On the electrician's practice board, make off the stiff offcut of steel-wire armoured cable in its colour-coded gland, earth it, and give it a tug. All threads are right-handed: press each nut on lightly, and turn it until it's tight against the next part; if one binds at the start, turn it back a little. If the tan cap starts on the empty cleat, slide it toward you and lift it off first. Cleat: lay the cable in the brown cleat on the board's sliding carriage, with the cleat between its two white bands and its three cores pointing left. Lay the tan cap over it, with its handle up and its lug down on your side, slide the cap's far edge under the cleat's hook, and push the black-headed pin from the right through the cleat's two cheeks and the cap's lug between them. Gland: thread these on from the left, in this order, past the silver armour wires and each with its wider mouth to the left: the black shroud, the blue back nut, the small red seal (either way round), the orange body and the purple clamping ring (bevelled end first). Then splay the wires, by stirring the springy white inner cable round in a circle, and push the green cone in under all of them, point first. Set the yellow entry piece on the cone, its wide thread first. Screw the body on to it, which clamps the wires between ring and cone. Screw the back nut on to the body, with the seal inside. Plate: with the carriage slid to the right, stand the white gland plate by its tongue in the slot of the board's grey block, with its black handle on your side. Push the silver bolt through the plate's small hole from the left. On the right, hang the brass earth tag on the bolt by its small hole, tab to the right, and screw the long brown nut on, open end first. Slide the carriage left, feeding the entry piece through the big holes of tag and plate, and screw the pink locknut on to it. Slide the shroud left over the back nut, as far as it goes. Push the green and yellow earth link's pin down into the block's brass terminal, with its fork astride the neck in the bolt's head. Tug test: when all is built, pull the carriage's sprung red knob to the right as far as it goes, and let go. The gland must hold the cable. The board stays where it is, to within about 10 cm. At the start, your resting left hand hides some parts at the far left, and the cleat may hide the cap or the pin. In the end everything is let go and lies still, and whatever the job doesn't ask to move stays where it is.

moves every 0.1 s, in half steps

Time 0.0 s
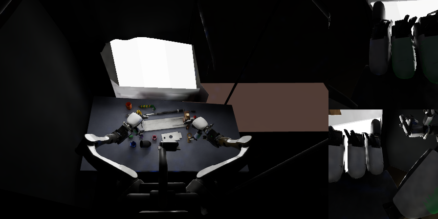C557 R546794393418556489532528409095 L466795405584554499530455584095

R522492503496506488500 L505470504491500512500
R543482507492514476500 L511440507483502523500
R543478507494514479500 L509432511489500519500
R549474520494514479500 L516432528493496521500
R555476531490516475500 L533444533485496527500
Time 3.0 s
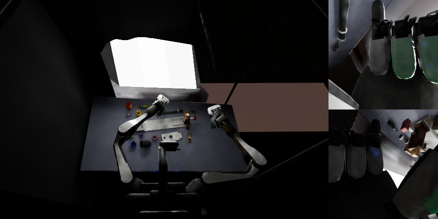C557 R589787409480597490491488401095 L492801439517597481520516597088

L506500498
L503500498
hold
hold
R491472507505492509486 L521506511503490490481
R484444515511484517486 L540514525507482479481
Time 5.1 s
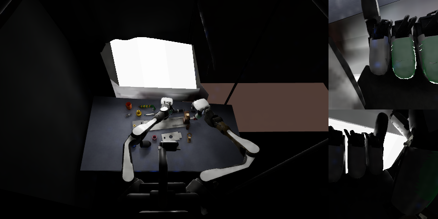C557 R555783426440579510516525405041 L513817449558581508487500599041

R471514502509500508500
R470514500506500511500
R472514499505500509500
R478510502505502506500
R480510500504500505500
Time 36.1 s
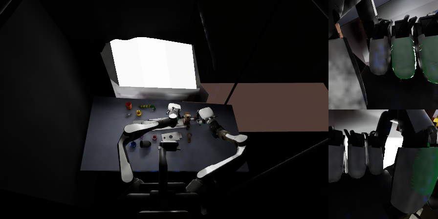C557 R566802424434573520511535407015 L523803424549587503493501600018

R482502499
R483502498
R482502496
R484502495
R484502495
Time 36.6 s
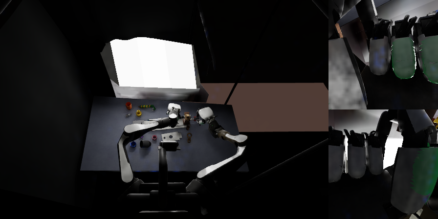C557 R566802424435573520511535407015 L522803424549587503493501600018

R485502497
R485502497
R485502497
R485502497
R488500497
R490500497
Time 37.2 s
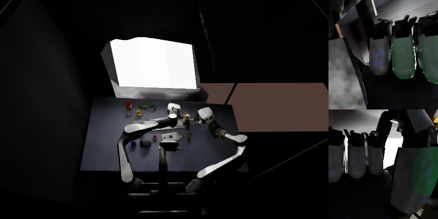C557 R565802424434573520510535407015 L522803424548587503492501600018

R493500498
R493500498
R493500498
R493500498
R494500499
R496500498
R496500498
R496500498 L504500499
hold
R503500498
R509502498 L504500499
R514502499 L506498501
R521502501 L506500501
R520504502 L506498501
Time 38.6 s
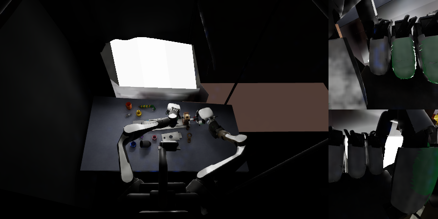C557 R565802424432570519510535407015 L521803424548588503492501600018

R520504502 L506498501
R517504502 L504498499
R517504502 L504500499
R517504502 L504498499
R517504502 L504498499
R517504502 L503498500
R515502503
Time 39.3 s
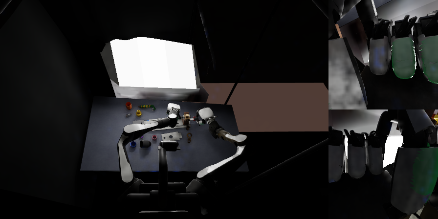C557 R565802424432571519511536407015 L522804424549587503492501600018

R514502502
R512500503
R510498503
R508496504
R508496504
R508496504
R505498504
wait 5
R500500500
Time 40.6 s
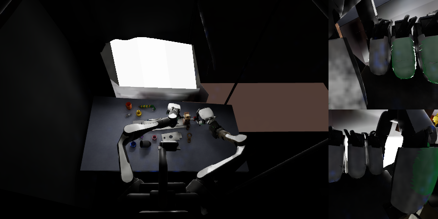C557 R566803424433571519511536407015 L522803424549587503493501600018

hold
R498502501
R497504502
R498504504
R497504502
R497500500
R498496497
R496496495
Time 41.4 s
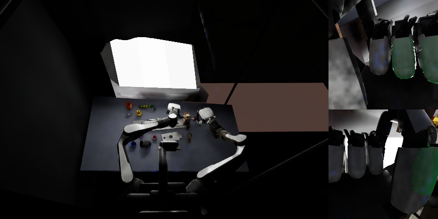C557 R566803424433572519511535407015 L522803424549587503493501600018

R498494494
R497494492
R498494494
R496498498
R496502501
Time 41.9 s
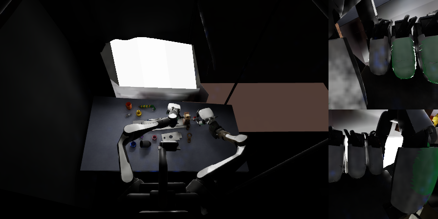C557 R566802423433572519511535407015 L522803424549587503493501600018

R491502502
R490502500
R489500499
R489500499
R490502497
